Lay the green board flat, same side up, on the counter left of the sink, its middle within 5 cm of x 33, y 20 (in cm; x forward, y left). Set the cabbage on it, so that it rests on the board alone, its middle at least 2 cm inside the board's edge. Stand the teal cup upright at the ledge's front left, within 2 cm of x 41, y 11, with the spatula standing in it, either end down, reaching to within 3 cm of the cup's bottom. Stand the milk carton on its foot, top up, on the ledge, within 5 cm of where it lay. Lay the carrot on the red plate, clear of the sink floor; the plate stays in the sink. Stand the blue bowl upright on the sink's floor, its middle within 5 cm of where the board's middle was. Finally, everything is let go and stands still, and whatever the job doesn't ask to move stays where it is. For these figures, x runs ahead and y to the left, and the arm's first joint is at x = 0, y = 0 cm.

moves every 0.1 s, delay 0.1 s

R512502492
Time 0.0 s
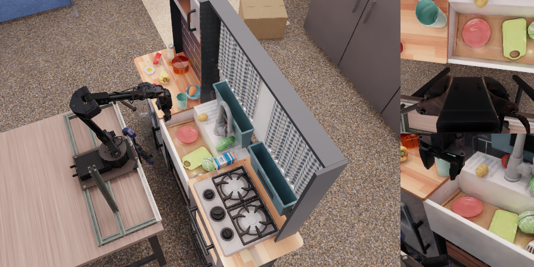C556 R465768452500599513455488588053

R524506484498500500500
R525506483
R526509483
R529510481498500500500
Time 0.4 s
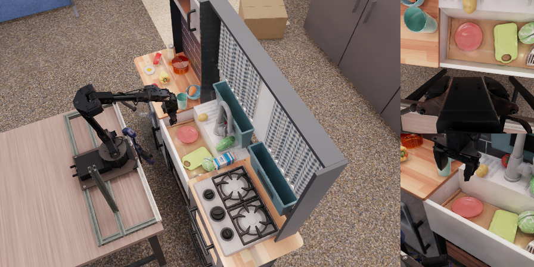C556 R472769447501599513454489588053

R532512479497502500500
R521509486
R521510486
R527511483498499500500
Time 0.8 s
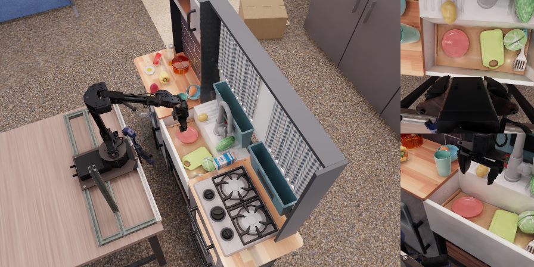C556 R482772441501599511455491589053

R532513479
R520510486
R520511485498501500500
R527512483
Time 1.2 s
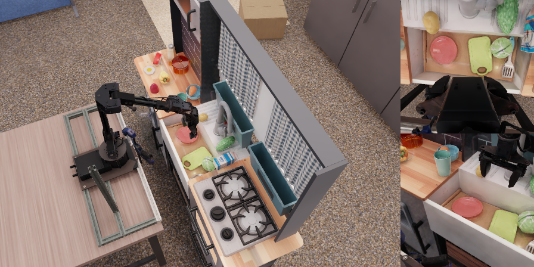C556 R491774435502600509456493589053

R531514479
R531515477498501500500
R530516477
R529516479498500501500
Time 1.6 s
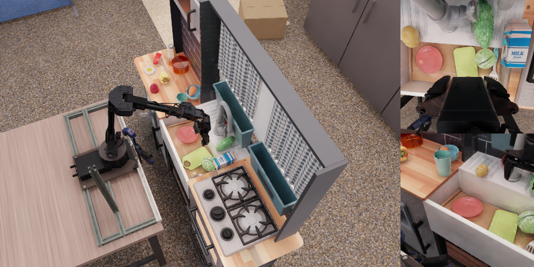C556 R504778427504600508456495590053

R529516479
R528515481498500501500
R523514482498500502500
R517513486498500502500
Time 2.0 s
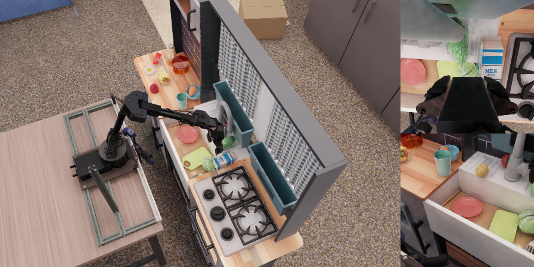C556 R516781420507600506457497590053

R514512489498500502495
R511510491499499502495
R509509493
R507509494
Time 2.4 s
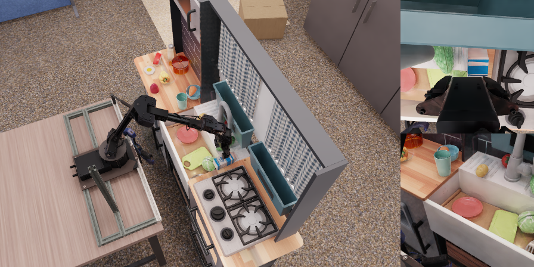C556 R521783417507600505457499590049

R506508495499499502500
R505508495
R504508495
R505508495498500502500
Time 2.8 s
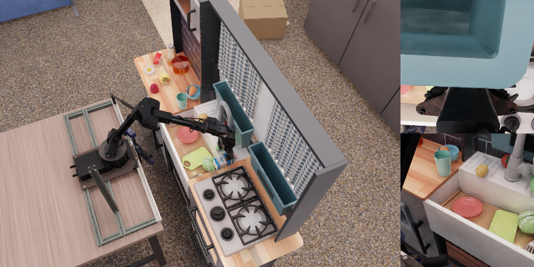C556 R524784415507600504457499590049

R504507495
R501506498
R499505499
R499506499
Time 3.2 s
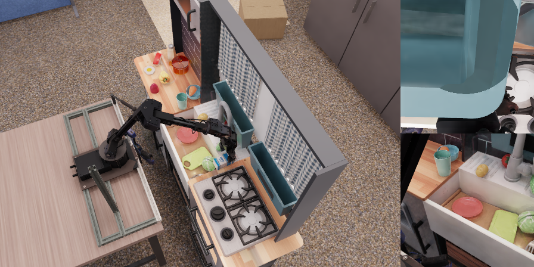C556 R525784414507600503457500590049

R499506499
R498505499
R499504499
hold
hold
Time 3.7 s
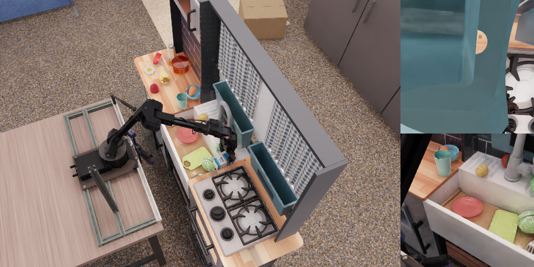C556 R525786414506600503457500590049

hold
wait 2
R499506502
R499511503
R500512504
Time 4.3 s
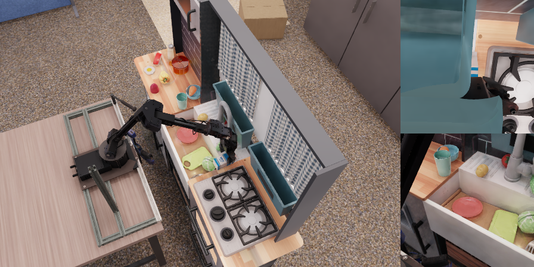C556 R525787414505600503457499590049

R501509505
R500509504
R500509505
R500509505
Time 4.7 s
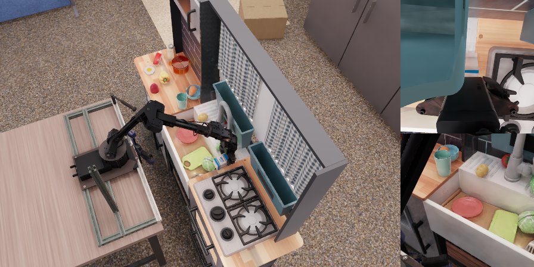C556 R525790414505600503457500590049

R500509505
R500509504
R500506504500500500460
R500503504500499500460
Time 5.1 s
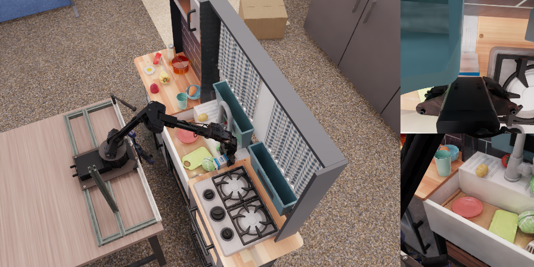C556 R525792414505600503458499591038

R501502504500500499464
R501502504500500499464
R500502504500499499464
R500502504
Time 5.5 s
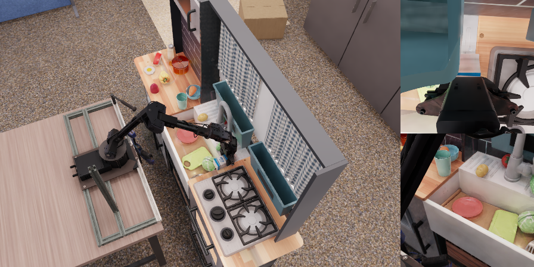C556 R525792414505600503458500591037

R501502503
R500501503
R500501503
hold
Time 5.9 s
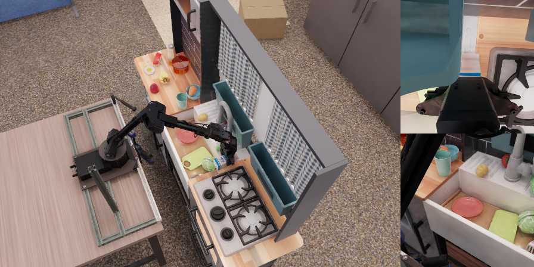C556 R525792414505600502458500591037

hold
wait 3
R501488500499500497490
R501475500498501494490
R501476501496502488490
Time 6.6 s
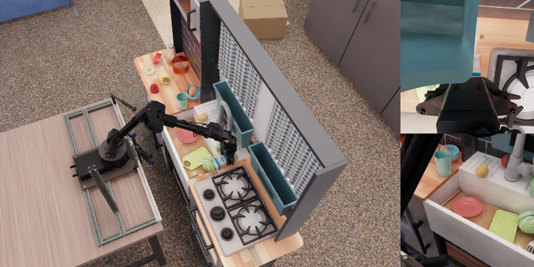C556 R525792414506600502458501591037

R502481499494502482490
R501483499495501481490
R500485500496500481490
R500484499497500480490
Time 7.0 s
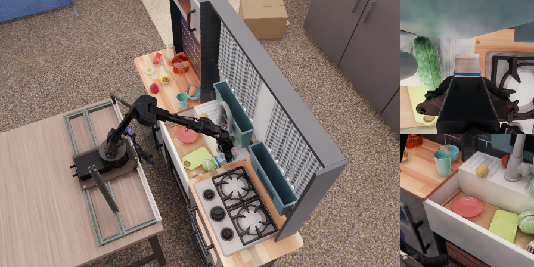C556 R525788416533594494462519591037

R500484499498499480490
R500484495500499481490
R500485492501499481490
R500485492503499481490
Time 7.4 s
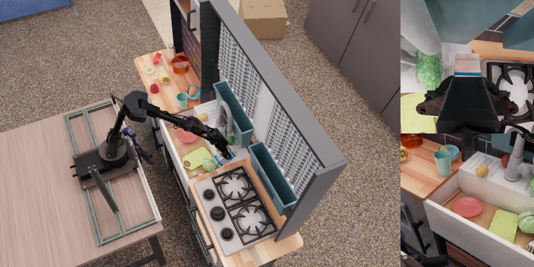C556 R525785417558581495466530589037

R499486494504499481490
R500486493505499481490
R500487492506498483490
R500492492508496485490
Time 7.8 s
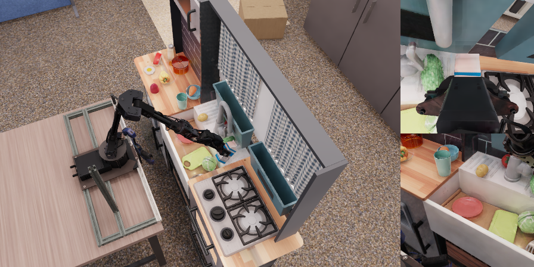C556 R525782419577563505469530590037

R500497490509497485490
R501499489511498487490
R502499489512497488490
R504500488512497489490
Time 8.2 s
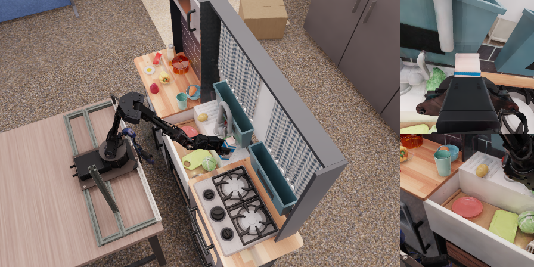C556 R525779420588541522466522592037

R507500487512497490490
R506501488511497489490
R505502489512497489490
R506502489512497489490
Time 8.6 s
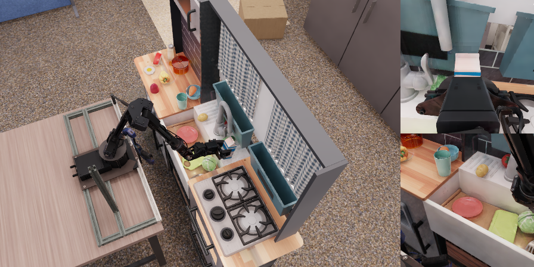C556 R526780420590524535461511591037

R506502489512497489490
R505504489511497489490
R505505489510497490490
R504508489505499495490
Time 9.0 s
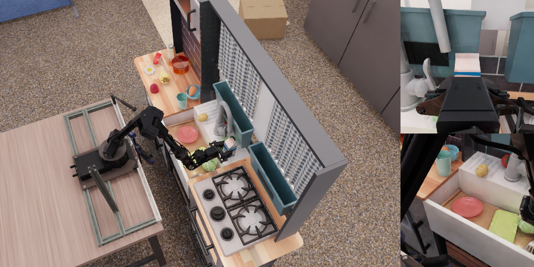C556 R527781420589501546454501589037

R504508489
R504506490
R504504491499502498490
R504505490499502498490
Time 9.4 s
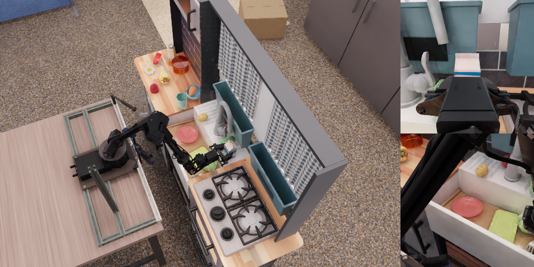C556 R527785420588498548452497588037

R504503490498503498490
R504500490498503499518
R503499490498502499518
R503499491498502499514
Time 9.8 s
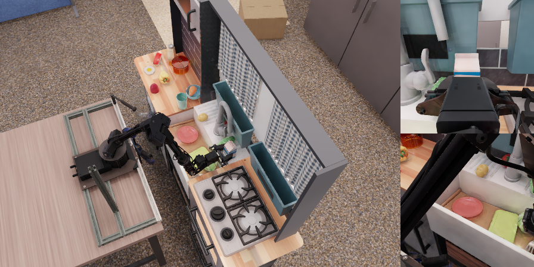C556 R527786420588497548452497588051

R504498490498503499500
R504498490498503499500
R503499492498502499500
R502499495
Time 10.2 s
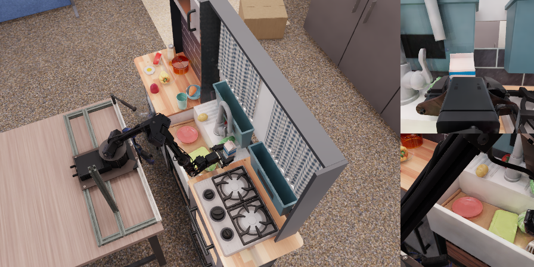C556 R528786418588496546453498588053

R501500498
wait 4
R498493499
R496486497
R486484493
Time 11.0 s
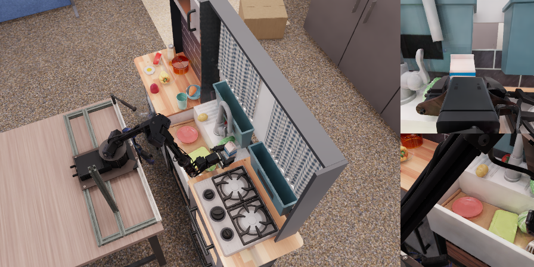C556 R528785417589496546454500589053

R478481490
R471487496499499502500
R466493505497497504500
R469496509497497503500
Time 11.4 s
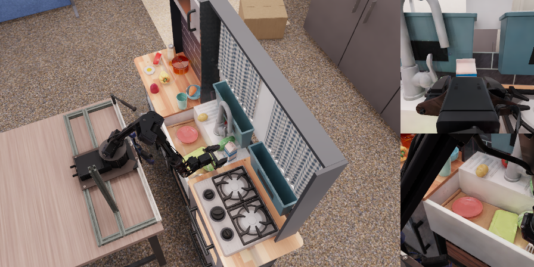C556 R517782416588503547453500588053

R472498514497497503500
R471500520496496505500
R469501524496495505500
R478500519497495503500
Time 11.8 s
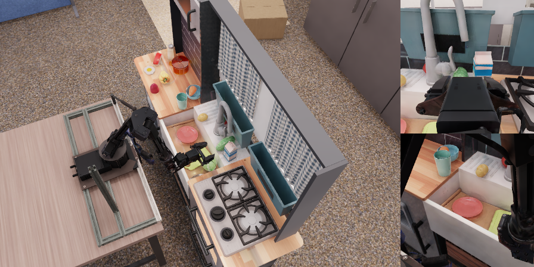C556 R505783421587510549451501587053

R481500524497495504500
R479500530496494506500
R475499535495493507500
R484498524497495503500
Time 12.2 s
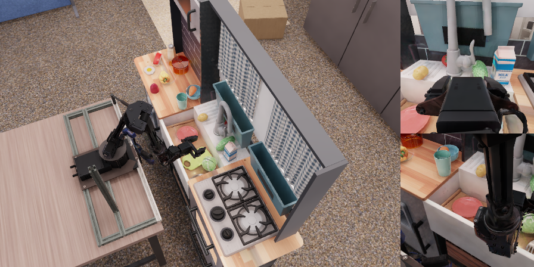C556 R498784430582520554445501584053

R485498527497495503500
R483500531496496505500
R478499540495492506500
R485498530497493504500
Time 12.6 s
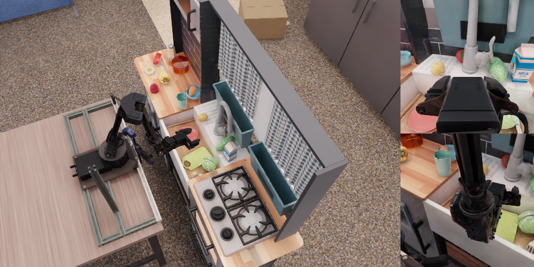C556 R492785440578529555442502581053

R485498529497494503500
R481500532496495505500
R477499540495492506500
R483497528497493503500
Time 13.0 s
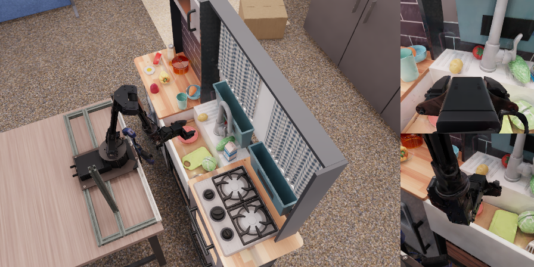C556 R487785451573538557438502579053

R484497528498493503500
R483499532496495506500
R480497540496492506500
R479496541497491505500
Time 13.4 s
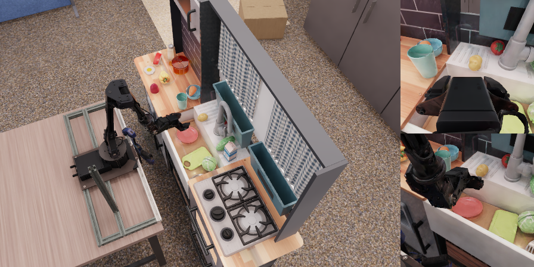C556 R481786461566548558434501575053

R482496536497493504500
R484497531497493503500
R486497526498494502500
R490497516500496502500
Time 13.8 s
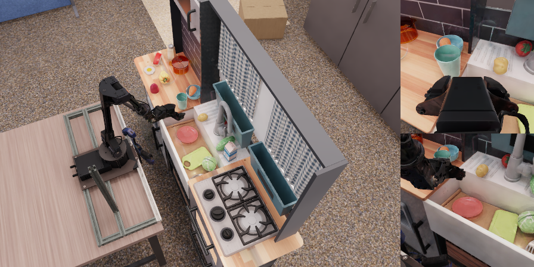C556 R477786471560554559430501571053

R494498514500496501500
R497499513500498501500
R497500514500498502500
R496501512499497502500
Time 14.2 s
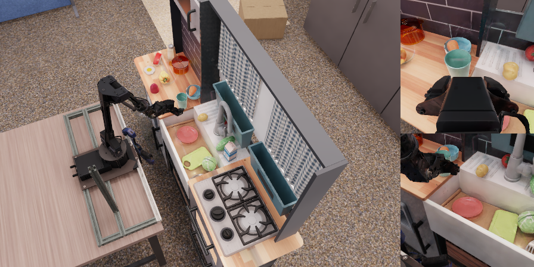C556 R477785475558555560428500570053

R496501510
R496503509499498502500
R496503510499498502500
R497503508
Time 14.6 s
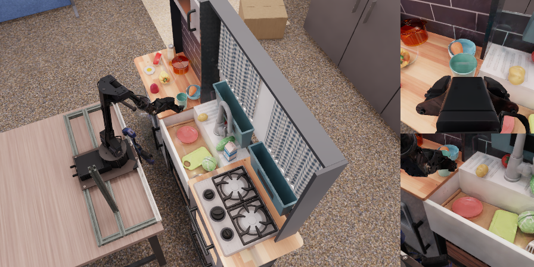C556 R477785479556556561427500568053

R496502505
R497501503
R497501503
R497501502
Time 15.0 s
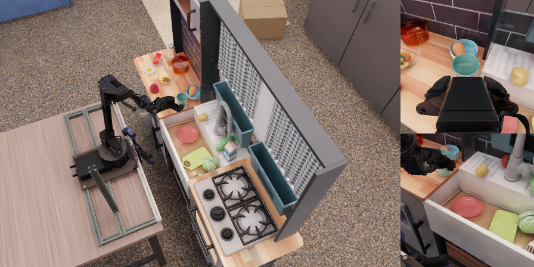C556 R477786479556556561427499568053

R497501502
R497501502
R498501501
R498501501
hold
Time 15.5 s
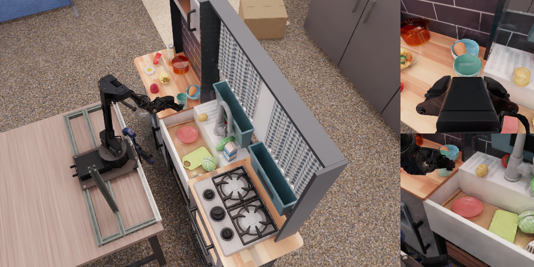C556 R476786480556556561426499568053

hold
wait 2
R504502504
R507504507
R508504509
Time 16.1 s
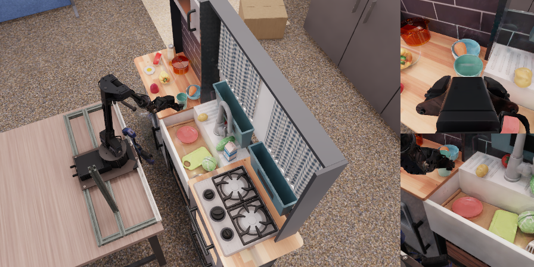C556 R477786481555556561426499568053

R505503505
R504502504
R504502504
R505502505
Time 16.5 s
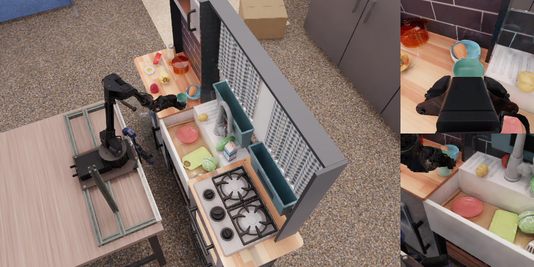C556 R479788483555557561426499568053

R505502505
R505503505499500501500
R504502504
R502500502500500500494
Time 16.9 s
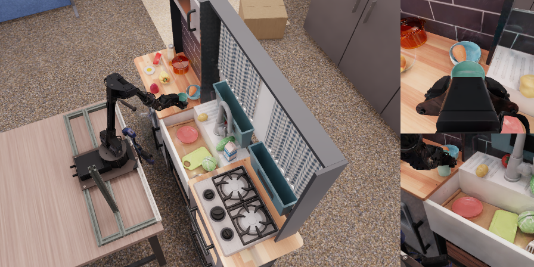C556 R481789485555558561426499568053

R500499501500500500494
R500499501500500500488
R500499501501500499488
R501499501501500499488
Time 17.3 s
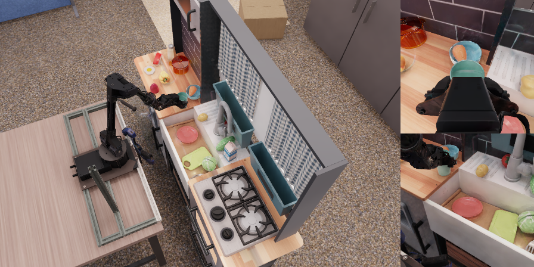C556 R481789485555558560426499568046

R501499501501500500494
R500500500500500500494
R501499500500500500494
R500499501500500500504
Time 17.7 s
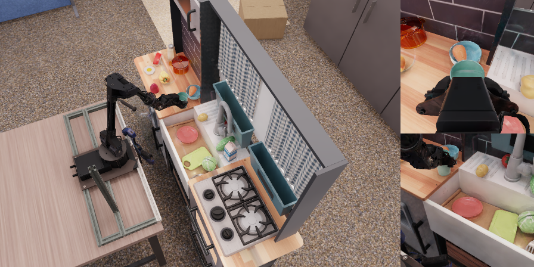C556 R481789485555558560426499568046

R501499500
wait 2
R505494498
R510488496
R512493494500499500500
R514499493501498500500
R515499492501498500500
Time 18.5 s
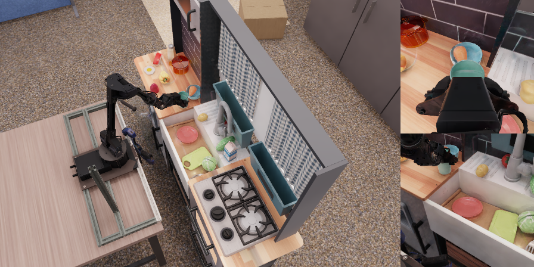C556 R482788486551559562423500564046

R516498492500498500500
R515498493500498501500
R515499493500498501500
R514500492499498501500
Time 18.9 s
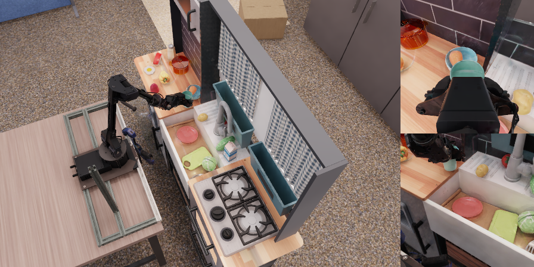C556 R487786485546559566418500557046

R514500493499499501500
R516498494500498501500
R516498494500497501500
R519499493501497500500
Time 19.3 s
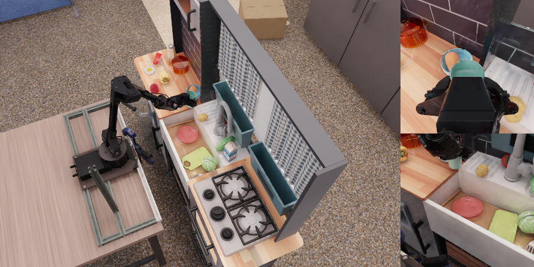C556 R491786484542560568415500553046

R521499493502495499500
R515500493
R514501493501499501500
R513500495502497501500
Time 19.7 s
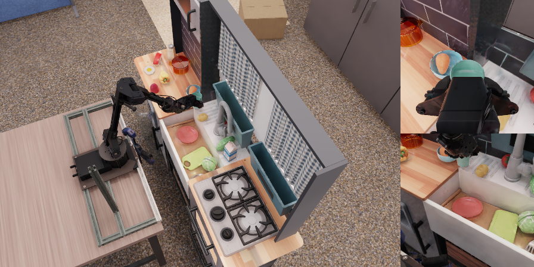C556 R497785482537559571411501546046

R514500496502497500500
R513500495
R510499497502500501500
R505501499
